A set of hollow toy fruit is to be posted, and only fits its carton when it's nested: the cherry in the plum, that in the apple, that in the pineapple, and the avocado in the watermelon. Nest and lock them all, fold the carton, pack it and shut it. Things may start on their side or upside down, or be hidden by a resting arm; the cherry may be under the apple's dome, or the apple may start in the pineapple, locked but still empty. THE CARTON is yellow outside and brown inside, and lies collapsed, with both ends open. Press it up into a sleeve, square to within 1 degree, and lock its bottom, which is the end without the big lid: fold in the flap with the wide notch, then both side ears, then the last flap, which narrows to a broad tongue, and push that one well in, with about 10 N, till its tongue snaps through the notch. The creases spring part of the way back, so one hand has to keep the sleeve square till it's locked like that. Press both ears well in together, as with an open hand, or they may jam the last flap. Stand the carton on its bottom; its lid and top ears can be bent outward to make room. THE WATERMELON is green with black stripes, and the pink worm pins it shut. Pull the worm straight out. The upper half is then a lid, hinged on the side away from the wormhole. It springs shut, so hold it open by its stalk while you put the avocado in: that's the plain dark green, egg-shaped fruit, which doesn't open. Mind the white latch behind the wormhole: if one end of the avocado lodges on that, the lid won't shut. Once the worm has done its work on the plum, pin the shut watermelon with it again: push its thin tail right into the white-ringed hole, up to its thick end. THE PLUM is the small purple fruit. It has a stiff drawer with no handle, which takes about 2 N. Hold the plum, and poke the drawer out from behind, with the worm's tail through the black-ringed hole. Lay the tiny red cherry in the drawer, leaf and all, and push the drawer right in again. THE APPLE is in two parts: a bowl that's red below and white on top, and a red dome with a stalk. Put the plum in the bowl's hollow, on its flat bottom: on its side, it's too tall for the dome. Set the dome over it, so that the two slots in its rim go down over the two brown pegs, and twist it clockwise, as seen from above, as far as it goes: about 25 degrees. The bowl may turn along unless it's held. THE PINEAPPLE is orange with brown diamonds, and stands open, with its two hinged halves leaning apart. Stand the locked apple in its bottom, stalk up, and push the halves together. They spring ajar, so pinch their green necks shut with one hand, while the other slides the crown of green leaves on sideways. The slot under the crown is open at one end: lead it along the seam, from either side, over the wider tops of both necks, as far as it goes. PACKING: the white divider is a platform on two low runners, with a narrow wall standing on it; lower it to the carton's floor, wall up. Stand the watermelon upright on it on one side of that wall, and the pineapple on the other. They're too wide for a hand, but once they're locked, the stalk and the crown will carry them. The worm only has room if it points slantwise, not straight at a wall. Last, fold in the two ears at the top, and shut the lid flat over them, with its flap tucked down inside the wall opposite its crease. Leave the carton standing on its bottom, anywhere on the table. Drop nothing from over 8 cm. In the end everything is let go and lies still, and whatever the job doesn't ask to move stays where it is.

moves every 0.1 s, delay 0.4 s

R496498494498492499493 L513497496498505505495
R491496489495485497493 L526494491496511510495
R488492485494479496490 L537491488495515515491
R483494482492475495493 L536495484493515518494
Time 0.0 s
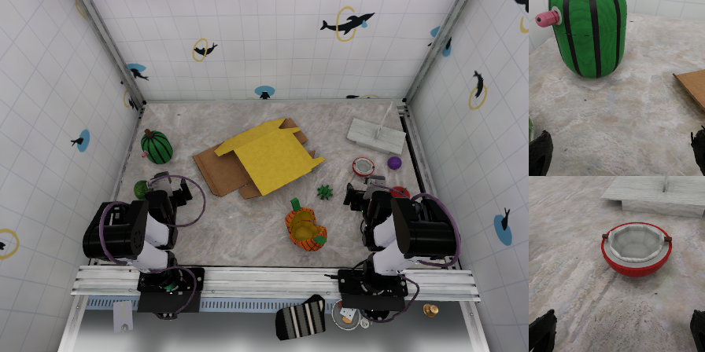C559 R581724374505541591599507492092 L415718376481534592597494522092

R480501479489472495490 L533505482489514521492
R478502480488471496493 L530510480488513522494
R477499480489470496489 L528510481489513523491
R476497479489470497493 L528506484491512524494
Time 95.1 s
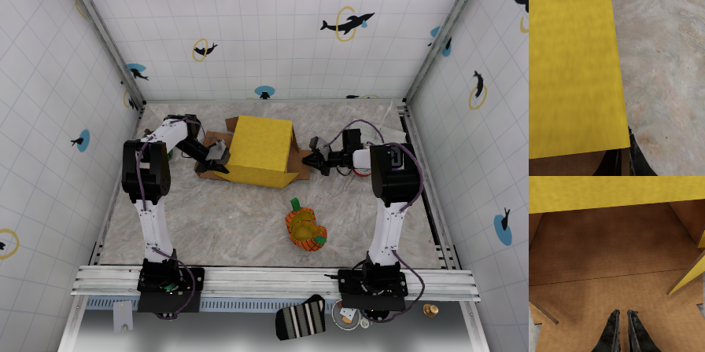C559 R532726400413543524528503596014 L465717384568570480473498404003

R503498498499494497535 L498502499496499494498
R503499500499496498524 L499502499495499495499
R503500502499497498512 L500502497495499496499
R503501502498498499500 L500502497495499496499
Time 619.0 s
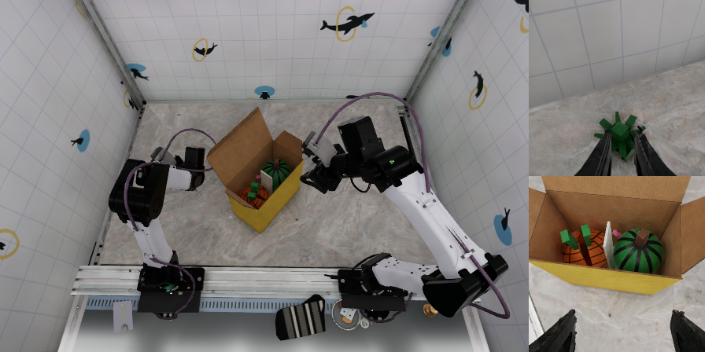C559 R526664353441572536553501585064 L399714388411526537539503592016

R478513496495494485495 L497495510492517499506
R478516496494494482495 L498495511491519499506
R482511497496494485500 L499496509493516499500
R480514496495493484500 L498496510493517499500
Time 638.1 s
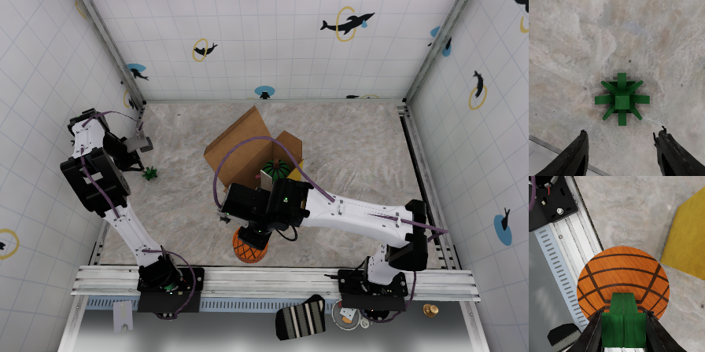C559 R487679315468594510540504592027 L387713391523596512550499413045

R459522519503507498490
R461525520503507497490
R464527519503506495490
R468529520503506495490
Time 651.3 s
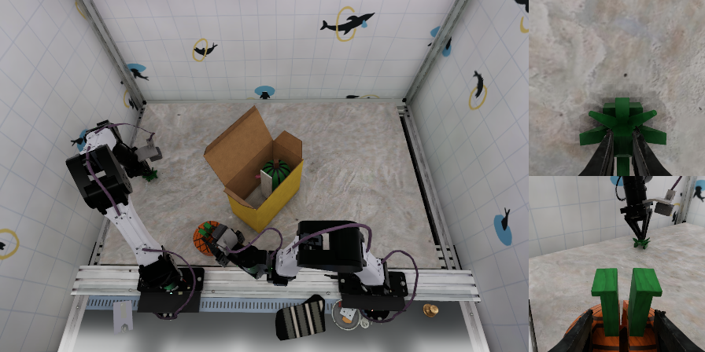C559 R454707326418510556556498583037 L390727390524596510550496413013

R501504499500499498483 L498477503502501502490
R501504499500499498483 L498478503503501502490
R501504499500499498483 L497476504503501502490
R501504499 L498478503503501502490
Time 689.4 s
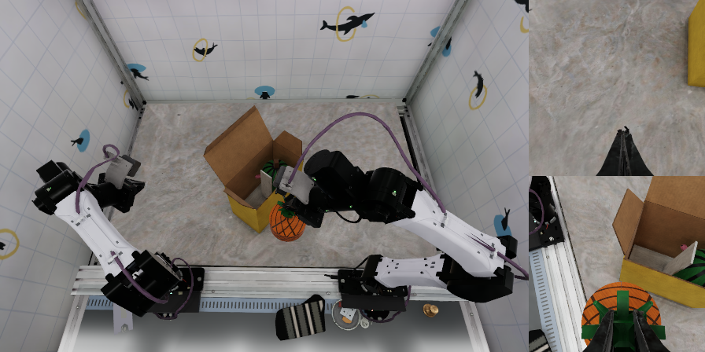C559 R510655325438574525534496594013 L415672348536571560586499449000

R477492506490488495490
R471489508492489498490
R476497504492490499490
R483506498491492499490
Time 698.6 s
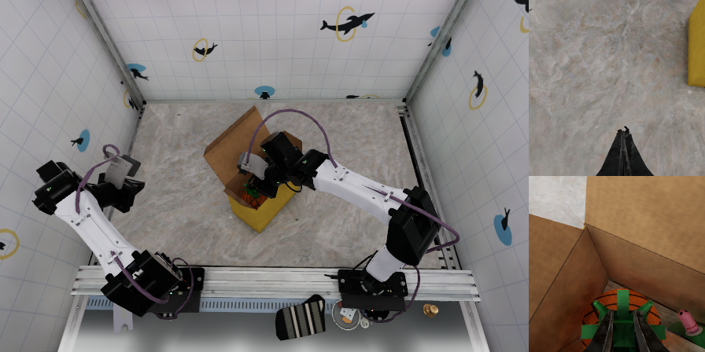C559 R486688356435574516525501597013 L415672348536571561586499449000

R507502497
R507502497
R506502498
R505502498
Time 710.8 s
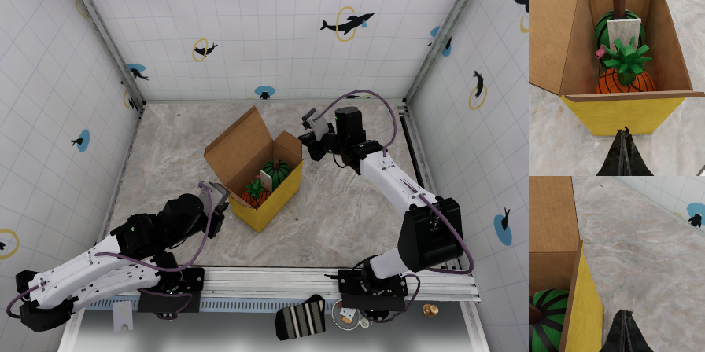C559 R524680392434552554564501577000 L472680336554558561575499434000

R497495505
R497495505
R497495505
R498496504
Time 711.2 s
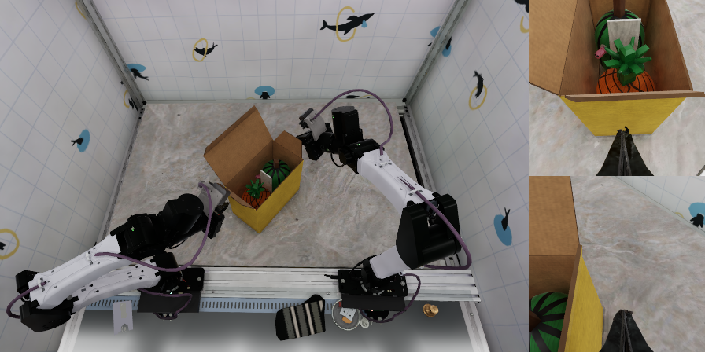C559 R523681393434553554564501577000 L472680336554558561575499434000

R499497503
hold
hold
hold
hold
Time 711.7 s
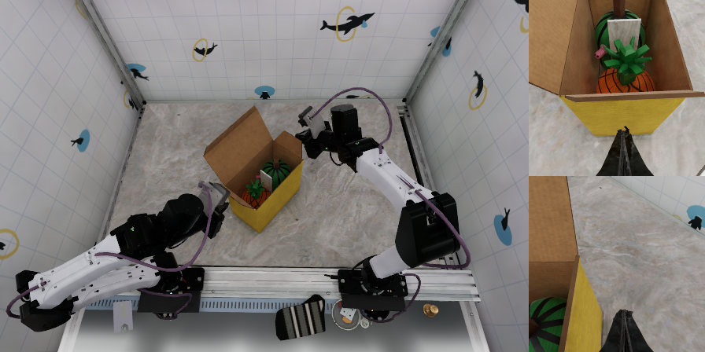C559 R522680394435552555565501576000 L472680336554558561575499434000

R495498493500501500500 L510493508501501499500
R490496487499503500500 L520486517502503498500
R491496486499504500500 L522484518502503497500
R489491482501503501500 L528478522503504496500
R488487478503503502500 L531472524505504494500
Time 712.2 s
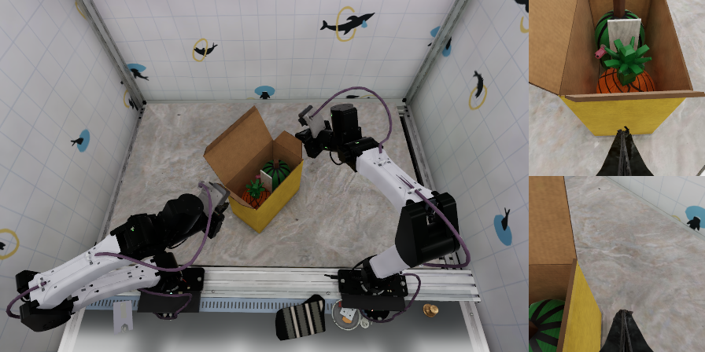C559 R522679394435552555565501576000 L472680336554558561576499434000

R490489479503502502500 L527472520505503494500
R486496475503500502500 L528479524505503494500
R484503474503500502500 L529489527504502495500
R487519471499498500500 L521505522501501499500
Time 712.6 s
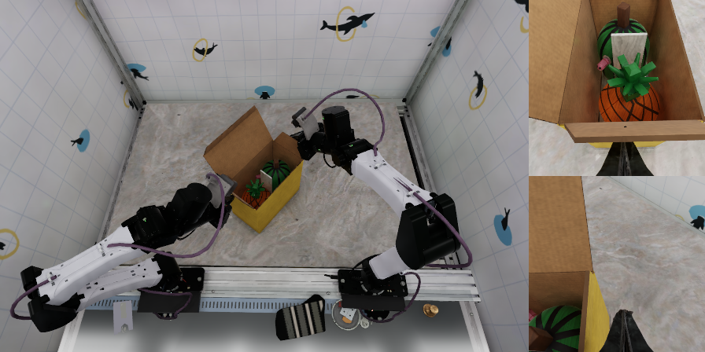C559 R518679392436553556567501575000 L476679341552559561576500435000

R492528471496498498500 L514518514498501503500
R499534474493498496500 L505528505496502506500
R505519477494499497500 L498515496496502505500
R509505478495499497500 L493502489496503505500
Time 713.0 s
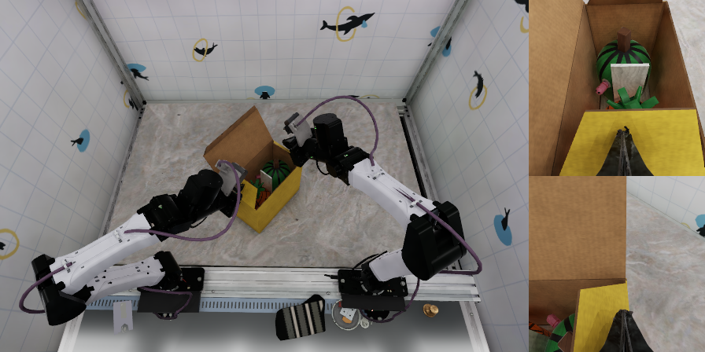C559 R511677385435550557566499575000 L484678350552558562577499436000

R514494479495500497500 L492484486498503501500
R517489479495501497500 L491469485500503498500
R514492484496501497500 L495470489501503497500
R515488482496501497500 L488477492501501492514
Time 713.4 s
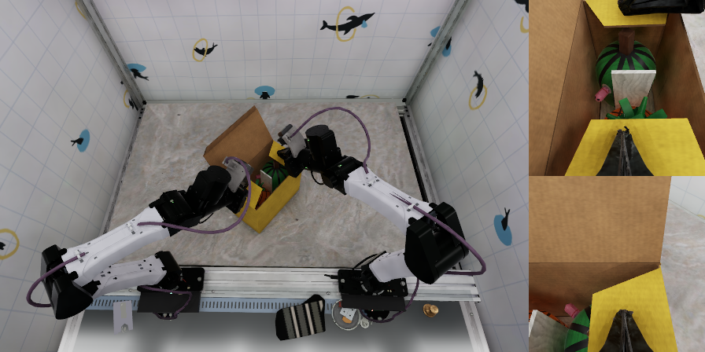C559 R508682380434552555564500577000 L486681353551560562577500436000

R517487479496502497500 L479488494500499489508
R519485471496502496500 L471493497500497483511
R519484465496502495500 L471497498500498479505
R519488461495502494500 L476497500500499476512
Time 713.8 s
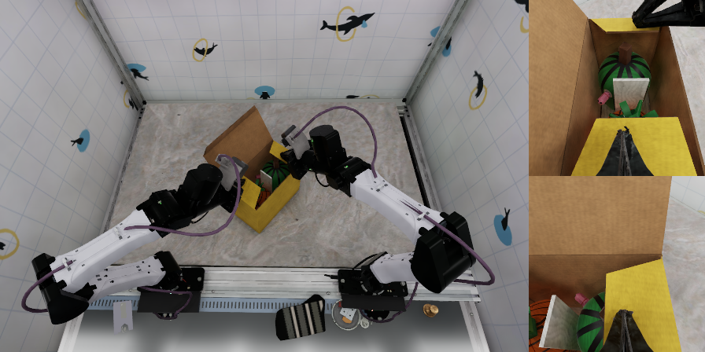C559 R510679376435554554564501577000 L484673351554556563577498436001

R519492460494502494500 L481493500501501474509
R521496460493503493500 L484489500502502472512
R521496461493503493500 L485487499503503471508
R518499472495503494500 L496488497502506479505
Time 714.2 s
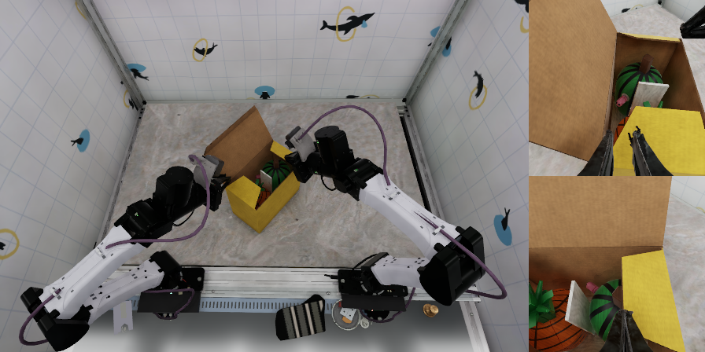C559 R513674370436555553565501576000 L473670352556547569580490442014

R518499474496502495500 L499488495502507480509
R517500476496502495500 L499487496503507481508
R516498475496502495500 L493493497502505482500
R514496480497502496500 L497493496501505486500
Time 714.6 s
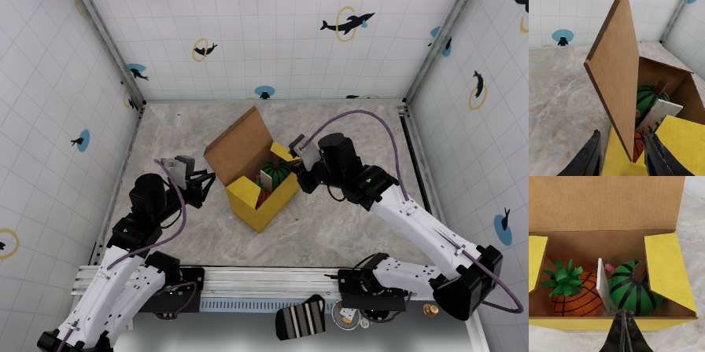C559 R516669358438560551565501576000 L460668355559528576581469450029

R512496484498501497500 L502492495501507488509
R511497486 L502493495501506489509
R509497486499500498500 L498496497501504490505
R508495486 L498497497501504490500
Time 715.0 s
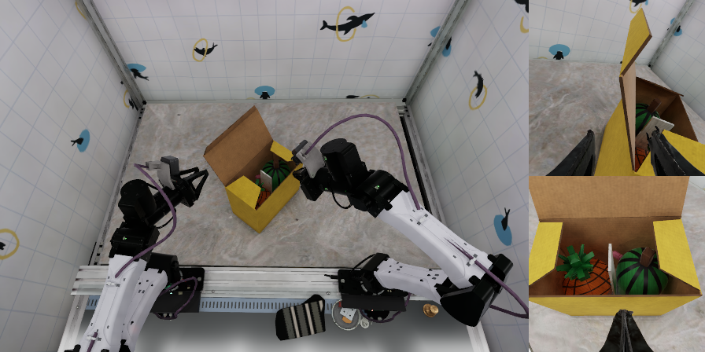C559 R518668352440563550565501576000 L456666355561515578575458449036

R508494487501500500500 L498497497501504491500
R508494487 L498497497500504491500
R509495488 L499497497500504492500
R509497491 L502498497500504494500
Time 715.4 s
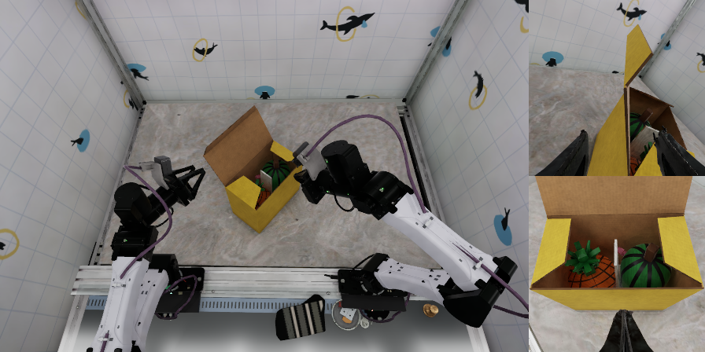C559 R518667350441564549565501576000 L454664356563508577570452448045

R509499494 L504500496500504496500
R509500495 L505501496499504497500
R509501495 L504503497499503498500
R508501495 L504504498498503498500
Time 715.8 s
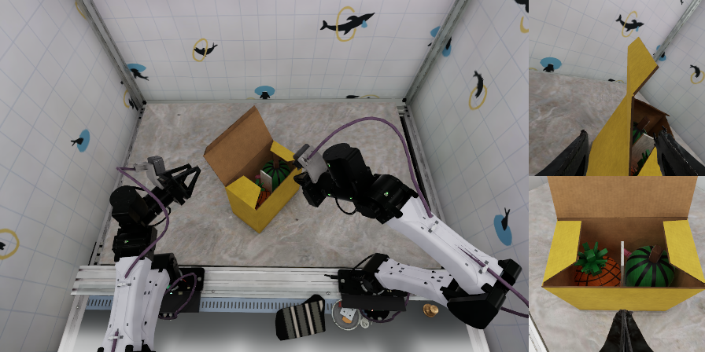C559 R518665347439562550564501577000 L451663356563502578567447447045

R508501495 L503504498498502499500
R507500495 L503504498
R505501497 L502503498
R503501498 L502503499
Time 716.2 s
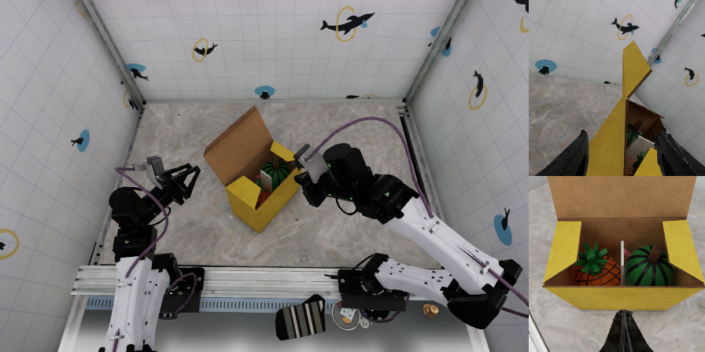C559 R518664347440562550564501577000 L452662356564500577565446446045

L501503500
L501502500
hold
L500502500
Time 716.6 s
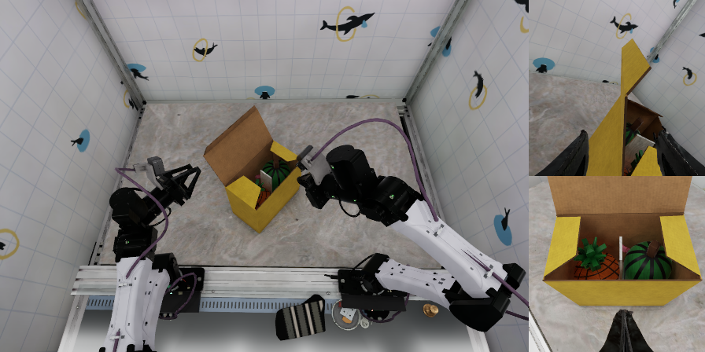C559 R520664346440563550565500576000 L452662355565500576564446446045

hold
hold
hold
hold
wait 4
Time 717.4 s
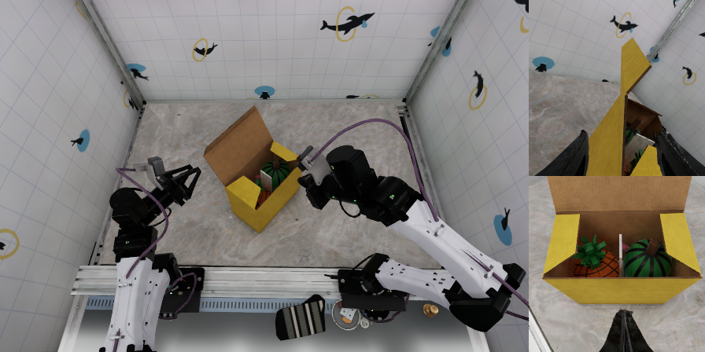C559 R521664346441563550565500576000 L452663355565500576564445446045

hold
L504498506504499502500
L507497511507498503500
L510498516507498503500
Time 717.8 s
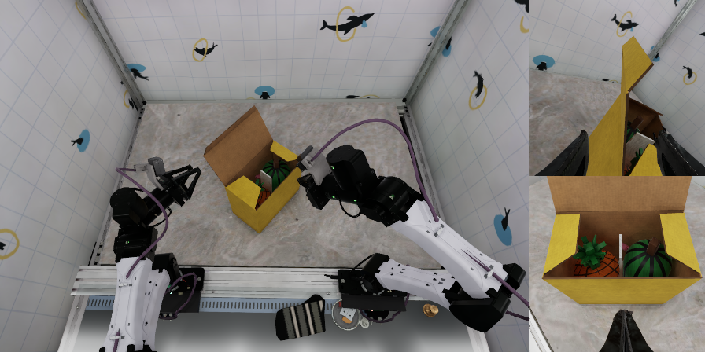C559 R521664346441563550565500576000 L452663355565501576564445446045

L507497521507495503500
L505493522507494502500
L503490520508494502500
L500488518508494501500
L499488514508494501500
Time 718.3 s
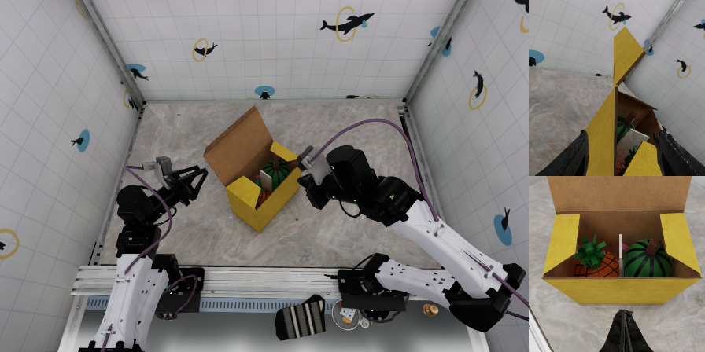C559 R521664346441563550565500576000 L457665356569502572561445443045

L500489512507496501500
L501490510506497501500
L501491510505497501500
L502491510505497501500
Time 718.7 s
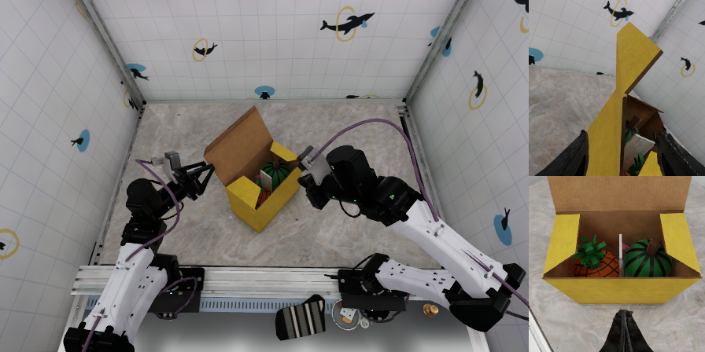C559 R521664346441563550565500576000 L460666360569503573562445443045

L501488509506497501500
L498487508507496501500
L496484507507496500500
L496483506508496500478
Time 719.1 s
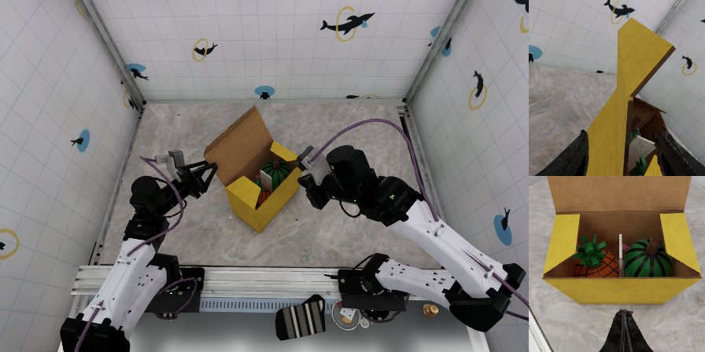C559 R521664346441563550565500576000 L462668362569504572562445444045

L496483506508496500478
L496484506508496500487
L496486505506497500500
L497489503505498501500
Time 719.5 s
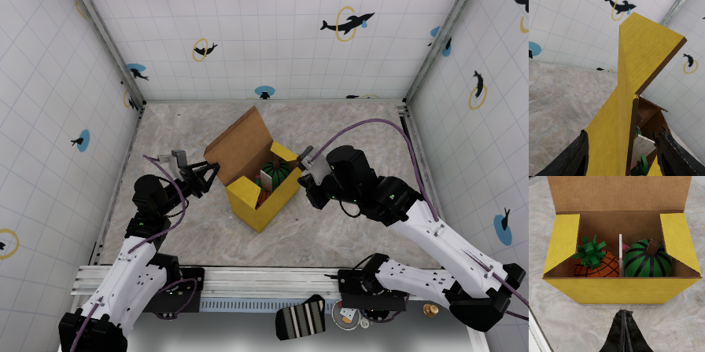C559 R521664346441563550565500576000 L463669362570505572562444444040

L498491502503499501500
L499493501502500500477
L500495501501500500477
L500500500500500500493
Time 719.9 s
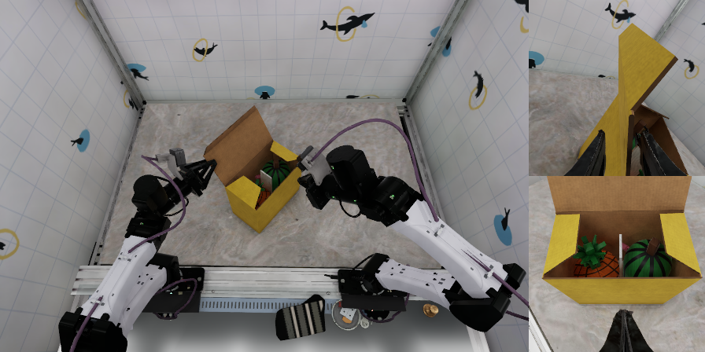C559 R521664346441563550565500576000 L463667363568502573563447443023

hold
hold
hold
hold
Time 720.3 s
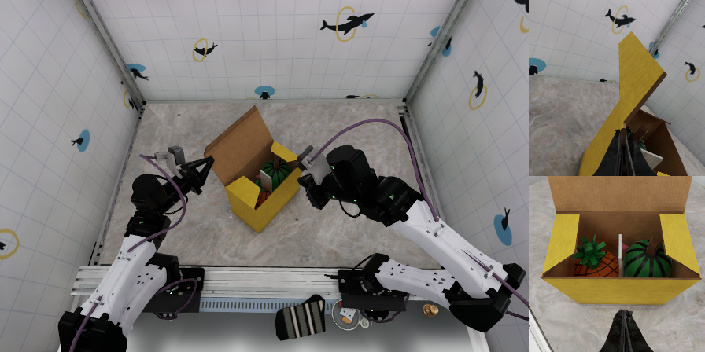C559 R521664346441563550565500576000 L462665364567501574564448443002

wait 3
L505498496505500506499
L509496492510500511499
L513496489514500517499
L514496487515500520499
L514498487516500521499
L514499487515500521499
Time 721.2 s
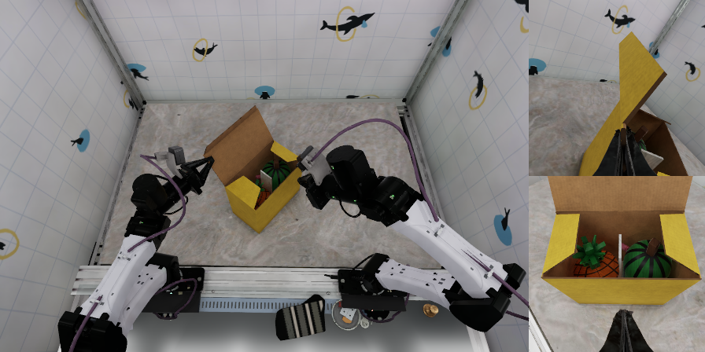C559 R521664346441563550565500576000 L463664364567501574565451442002

L514501486515500521499
L515502486515500521499
L515504486515500521499
L515505486515500521499
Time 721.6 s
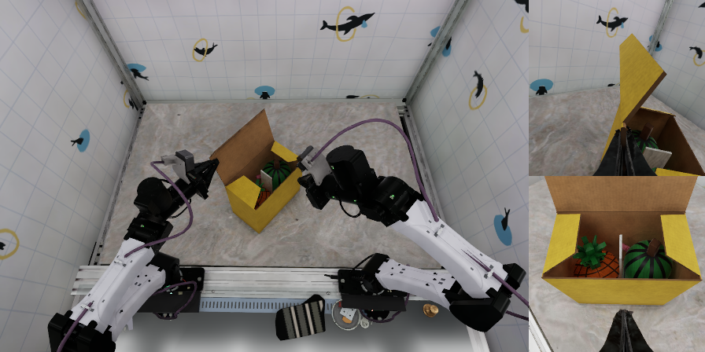C559 R521664346441563550565500576000 L467662360567500575572474436002

L514506486515500521499
L514508486515500521499
L513510486516500521499
L513512486516500522499
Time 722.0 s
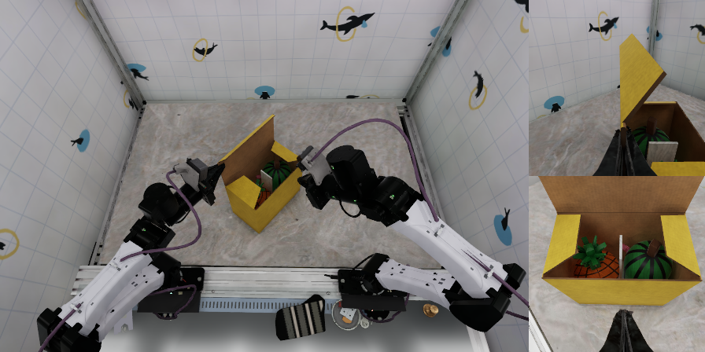C559 R520664346441563550565500576000 L472661356567500575575501433002

L512514487517500522499
L512516487517500522499
L511518488518500522499
L511519488518500522499
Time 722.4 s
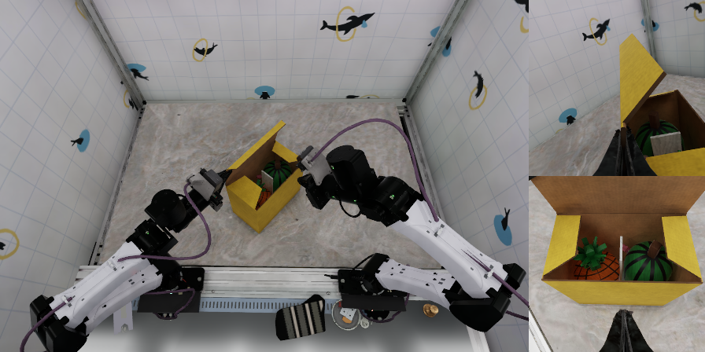C559 R520664346441563550565500576000 L476662353567500575572523435002

L511520489518500522499
L511519489519500522499
L511518490519501522499
L510519490519501522499
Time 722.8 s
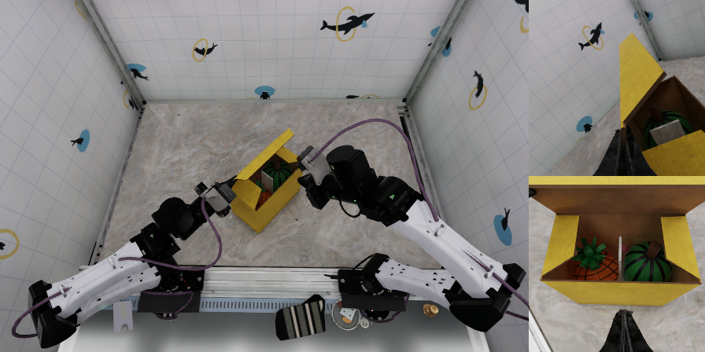C559 R520664346441563550565500576000 L480664348567501575565547441002

L509519491518501520499
L507519493517501519499
L506518494515500517499
L504513496511501512499
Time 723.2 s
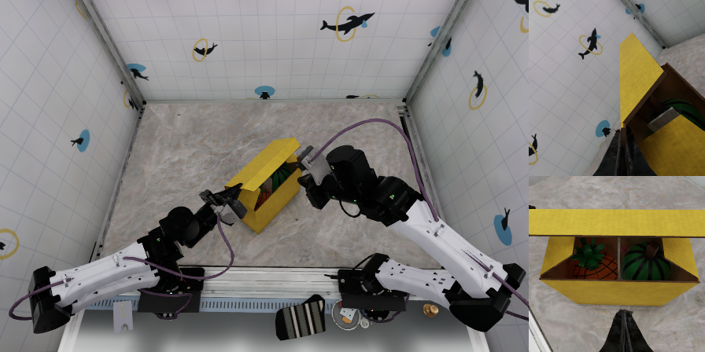C559 R520664346441563550565500576000 L484668345567501575552571453002

L503512496510501511499
L503512496509501510499
L504513495510501511499
L504514495511500512499
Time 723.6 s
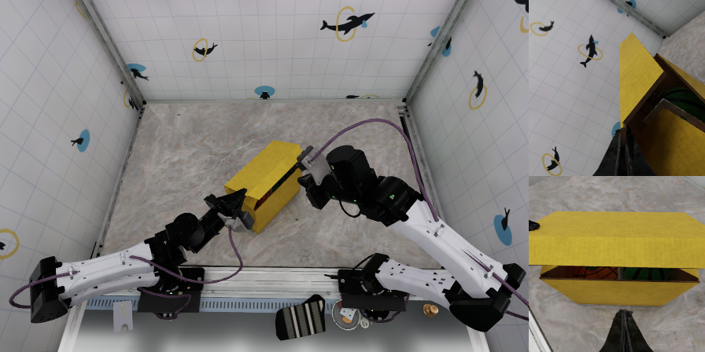C559 R520664346441563550565500576000 L486672343567501575539585464002

L503512496509500510499
L501509497506501507499
L500506498504501504499
L500506498503501503499
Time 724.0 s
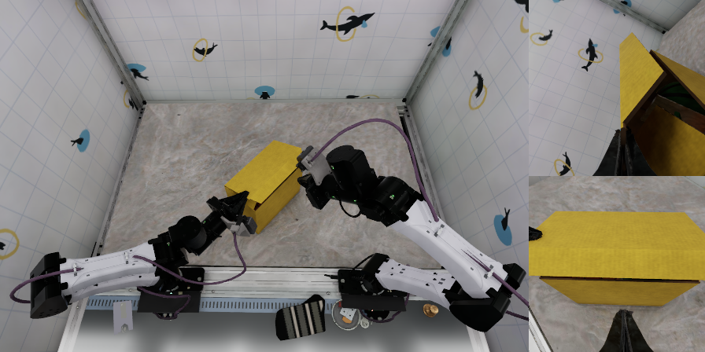C559 R520664346441563550565500576000 L487674342567501575532590470002

L501508498503501504499
L500506498503501503499
L500504498502501502499
L500503499
